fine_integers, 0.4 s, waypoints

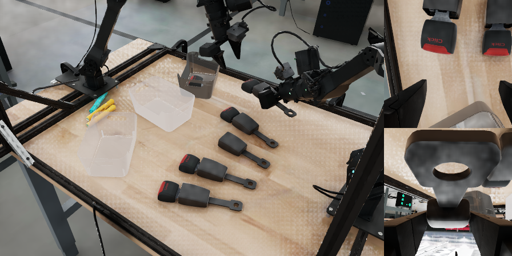R 210 -107 94, 29 78 -56, -94 34 -1, 50. L 204 32 167, 10 -33 -94, -97 18 -16, 61. Camera -647 -421 705, 62 44 -65, 58 -82 0
21013,-10700,9424,-12914,18406,6795,5015,20440,3151,16719,18614,-23053,4900,6086

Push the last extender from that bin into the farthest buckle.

21612,-12895,7043,-12302,18475,6613,876,20438,3154,16714,18614,-23053,4898,6086
